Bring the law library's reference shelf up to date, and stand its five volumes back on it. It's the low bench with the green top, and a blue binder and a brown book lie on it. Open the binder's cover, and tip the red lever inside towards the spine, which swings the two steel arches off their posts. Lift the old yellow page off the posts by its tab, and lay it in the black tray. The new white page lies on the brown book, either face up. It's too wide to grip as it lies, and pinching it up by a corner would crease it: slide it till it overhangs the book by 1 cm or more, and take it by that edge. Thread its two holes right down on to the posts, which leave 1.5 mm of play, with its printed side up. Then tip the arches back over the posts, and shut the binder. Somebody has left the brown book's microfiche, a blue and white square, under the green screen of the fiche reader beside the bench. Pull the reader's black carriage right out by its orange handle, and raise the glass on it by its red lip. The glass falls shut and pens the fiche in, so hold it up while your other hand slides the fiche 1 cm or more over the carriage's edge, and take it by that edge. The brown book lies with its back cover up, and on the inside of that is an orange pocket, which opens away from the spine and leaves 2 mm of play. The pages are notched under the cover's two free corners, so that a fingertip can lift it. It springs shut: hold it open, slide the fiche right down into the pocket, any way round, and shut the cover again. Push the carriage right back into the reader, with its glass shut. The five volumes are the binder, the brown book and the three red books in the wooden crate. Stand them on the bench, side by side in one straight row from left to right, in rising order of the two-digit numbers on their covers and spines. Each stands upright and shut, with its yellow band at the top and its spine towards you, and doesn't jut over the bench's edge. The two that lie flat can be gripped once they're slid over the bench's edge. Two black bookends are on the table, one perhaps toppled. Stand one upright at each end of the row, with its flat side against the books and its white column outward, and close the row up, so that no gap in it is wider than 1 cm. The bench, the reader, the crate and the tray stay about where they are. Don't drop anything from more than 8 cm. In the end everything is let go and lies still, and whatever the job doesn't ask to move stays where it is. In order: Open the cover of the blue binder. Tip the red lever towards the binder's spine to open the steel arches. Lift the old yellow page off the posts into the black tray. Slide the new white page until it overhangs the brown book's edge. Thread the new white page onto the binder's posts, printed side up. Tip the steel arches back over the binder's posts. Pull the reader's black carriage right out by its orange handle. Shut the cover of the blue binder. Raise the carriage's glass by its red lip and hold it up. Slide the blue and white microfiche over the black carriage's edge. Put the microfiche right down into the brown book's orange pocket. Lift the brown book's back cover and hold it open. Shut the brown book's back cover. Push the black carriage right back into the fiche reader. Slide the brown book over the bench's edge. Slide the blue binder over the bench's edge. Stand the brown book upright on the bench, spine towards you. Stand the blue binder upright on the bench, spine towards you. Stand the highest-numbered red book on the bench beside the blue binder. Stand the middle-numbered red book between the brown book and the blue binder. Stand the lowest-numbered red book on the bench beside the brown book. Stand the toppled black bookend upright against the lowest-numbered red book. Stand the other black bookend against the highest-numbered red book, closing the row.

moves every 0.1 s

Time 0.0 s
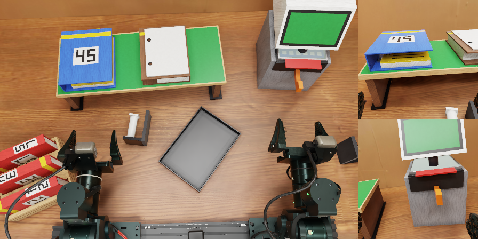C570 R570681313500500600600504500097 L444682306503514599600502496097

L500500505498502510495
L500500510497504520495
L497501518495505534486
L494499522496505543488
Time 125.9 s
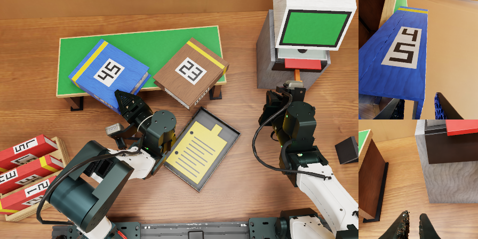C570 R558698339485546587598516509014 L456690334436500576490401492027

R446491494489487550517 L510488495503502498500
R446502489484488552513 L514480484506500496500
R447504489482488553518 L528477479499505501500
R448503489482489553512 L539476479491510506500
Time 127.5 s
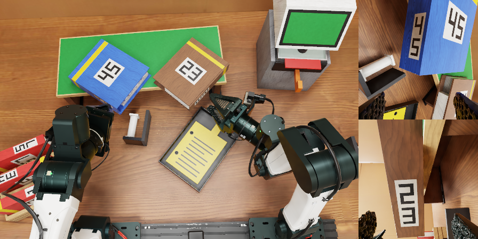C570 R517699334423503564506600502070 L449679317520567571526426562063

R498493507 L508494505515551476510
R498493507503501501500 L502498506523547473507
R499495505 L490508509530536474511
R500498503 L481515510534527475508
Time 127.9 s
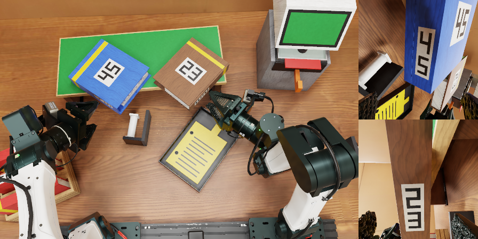C570 R516698335423501564505600504070 L439688322555550567521414546076

L488517513531519482507
L498514515528515489500
L516504511519513494500
L525502506510511495500
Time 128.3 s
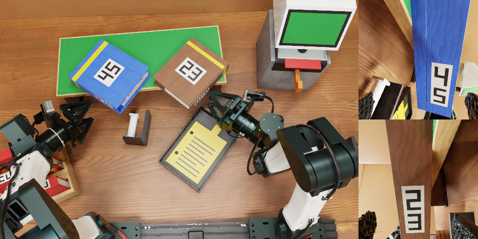C570 R516697336424501565505600505070 L434696328564529571519404522081

L522497501505508495500
L518495499502507495500
L512494498502505495500
L510493498503505497500
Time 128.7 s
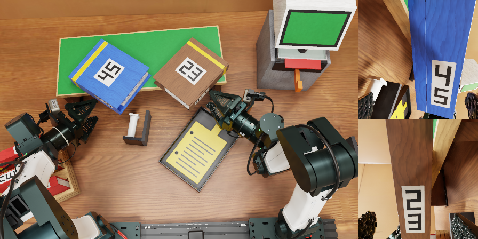C570 R516697336424501565505600505070 L437697328566527570518404521081

L510493498503505497500
L510493498503506497500
L509494498503505498500
L505496499502503499500
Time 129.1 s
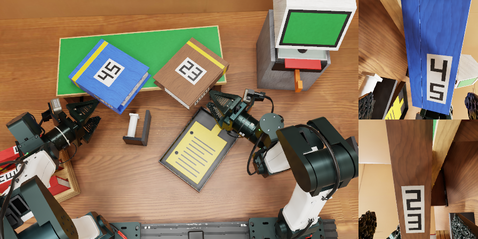C570 R516697336424501565505600505070 L439696328569525568516403519081

L503497500
L501498501
hold
hold
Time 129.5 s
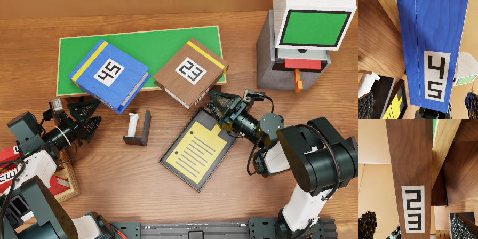C570 R516697336424501565505600505070 L439696328570524567515403518081

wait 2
R495502507499501501500 L501497511
R490503514499502501500 L504494522
R483501518500502502500 L512498526499501500500
R479500519501501502500 L517501526497501499500
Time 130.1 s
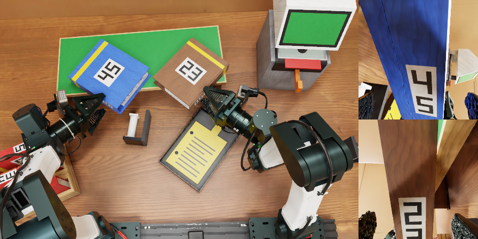C570 R511697339423499564504600506070 L444694333573522565519403512081

R482500515 L515504520495500498500
R487499512500500502500 L511505515494499497500
R495501507 L502503511496498498500
R499503504 L498500509497497499500
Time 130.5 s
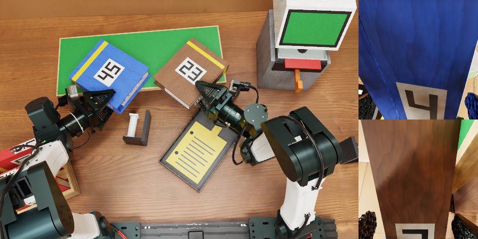C570 R507697343423496563502600508070 L449696336575523562517403515081

R501503501 L495499508498497500500
R501501501 L495498507499497500500
R501502501 L495498507
R501502501 L495498507
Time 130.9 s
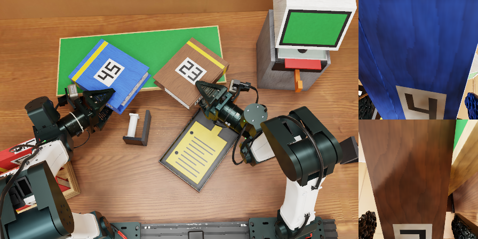C570 R507697343423497564502600507070 L448695336575523563517403515081

L496499506
L497500504
L498501502
L499500501
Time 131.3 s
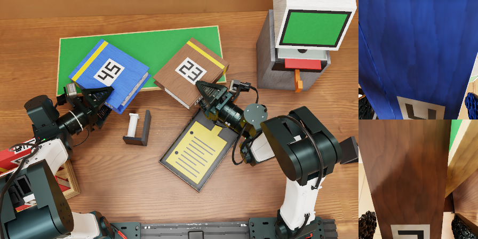C570 R507697343423497564502600507070 L448696338574523564516403517081

hold
hold
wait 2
R500500500500501500460 L500500499500500500460
R500500500500501500460 L500500499500500500460
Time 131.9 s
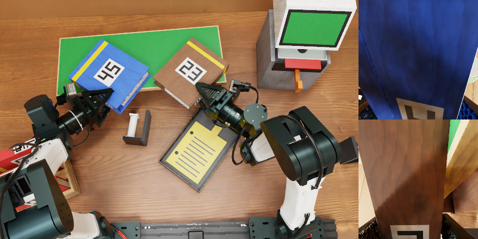C570 R507697343423497564502600507042 L448695338574523564516403517058

R500500500500500500460 L500500499500500500460
R500501500500500499465 L500500499500500501460
R500501500500500499465 L500500499500500501460
R500501500500500499465 L500500499500500501460
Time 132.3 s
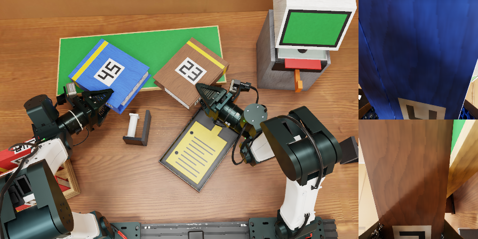C570 R507697343424496564501600507036 L448695338574523564516403517055

hold
hold
R500483499505500501490 L502489494504500502490
R501465497509500503490 L505478488507500504490
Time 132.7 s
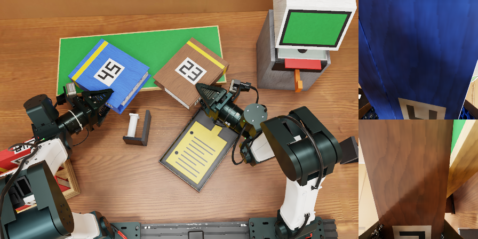C570 R507697343424497564502600507036 L448694337573524564517403517054

R503450497513501504490 L502459492515499508490
R504437496518502506490 L499446498521498512460
R509425501524509504490 L491446505522495520460
R513422507527515501490 L484448509522492526460
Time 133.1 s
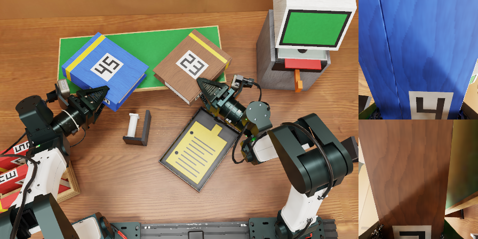C570 R508688344426491567501599514036 L446684336566525570528404507049

R499436510527520487490 L476443516523490536460
R485450513525523475490 L470436522524489544460
R473452514526523466490 L467432523525488550490
R472441517530523464490 L466431524525488553490
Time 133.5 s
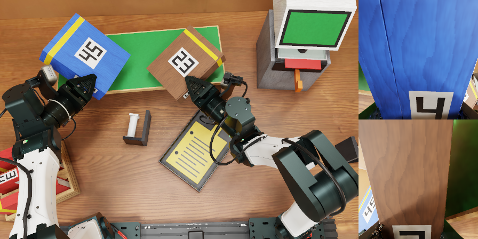C570 R500689346436509576535592518036 L439672340545538581562421503049

R473438521532523463490 L466431522523488554490
R474446522530524461490 L466431521522487553490
R474451521528524461490 L469433523522488551490
R474456521526524461490 L471435524521489548490
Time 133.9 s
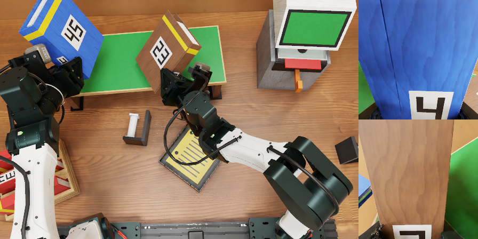C570 R488684350451516586570566527036 L432661346520542588589455501049

R473463520524524460490 L478438522520491541490
R473465518523524460490 L482442519518493535490
R470470516522522463490 L488454514514495525490
R467474514522520466490 L492461510512497517490
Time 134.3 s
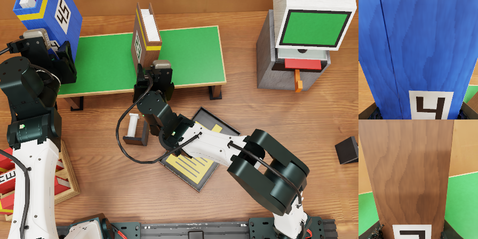C570 R472684356475515596596518522036 L427650351500534594600492503049

R470481513520516474490 L496466507510498510490
R473487511517513481490 L498467505510499506490
R488491511512509489490 L500467504510500504490
R499492511508507496490 L501468504510500503490
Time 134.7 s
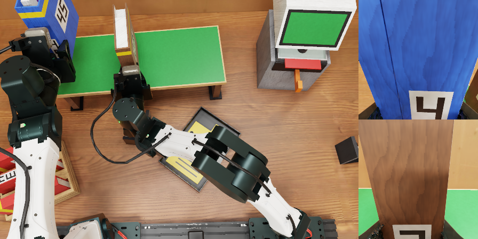C570 R463688358485506599599493515036 L427650351497534594600497504049

R505495509506505501490 L501468504510500502490
R504499508504504503490 L501468504510500501490
R504502507503503502490 L501473503508500501490
R503504506 L501484501505500500490
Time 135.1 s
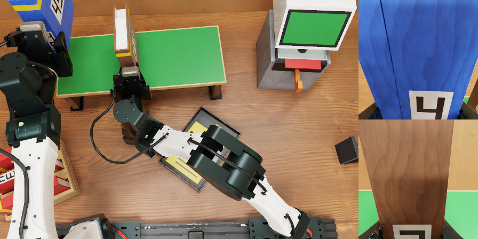C570 R463689359487503599599492513036 L427643353497526596600499503049

R503503505 L501493500
R503503505 L501498499
R503503505 L500498499
R503503505 L500498499
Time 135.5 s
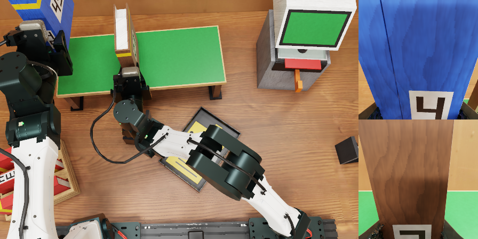C570 R463689359488502599599492512036 L427643353497526597600500503049

R503503505 L500498499
R502503504 L500498499
R502503504 L500498499
R502503503
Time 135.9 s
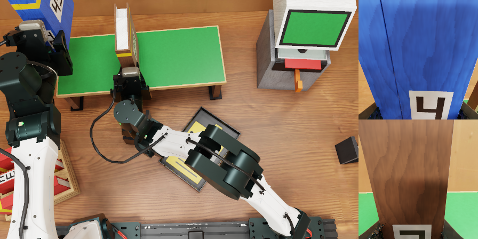C570 R463689359489501599599493511036 L427643353497526597600499503048

R502503503
R502503503
R502503503
R502503503
R502503502
R502503502
R502503502
R502503501
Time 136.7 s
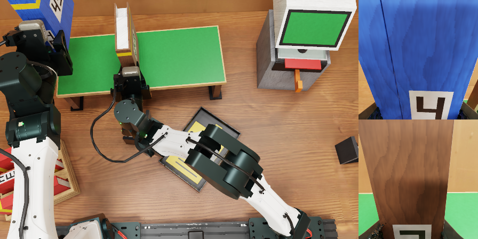C570 R463689360488501599599493512036 L427642353497525597600499504048

R502503501
R501503500
R501503500
R501503500
R501503500
R501502500
R501503500
R501502500
R501502500
R501502500499500499531
R501502500499500499531
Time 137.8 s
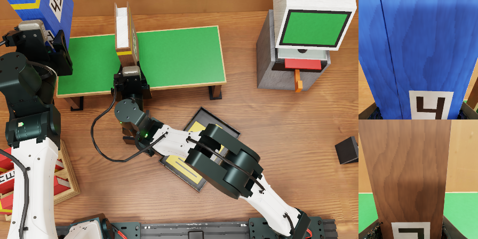C570 R464690361489502599599492511053 L427642353497525597600499504048

R501501499499500500526
R494491493
R492487491501498503500
R492487490501498503500
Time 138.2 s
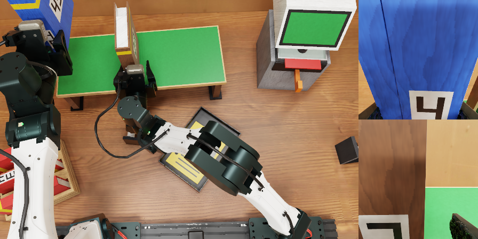C570 R466693363491503600599490510066 L427642353497525597600499504048

R493487492501498502500
R496487495502499502500
R502478483502501504500 L503491489498496504490
R505468469503504505500 L506481478497492509490
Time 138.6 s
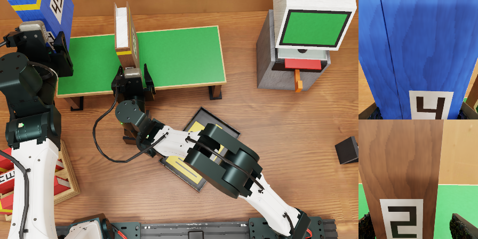C570 R465692359490504599599490510066 L428643351495528596600500505048

R502467456503501506500 L529470473499497511490
R498472450503497505500 L547461475503503513490
R524481467502497503500 L560462481507508510490
R549485485501498502500 L562471487508509507490
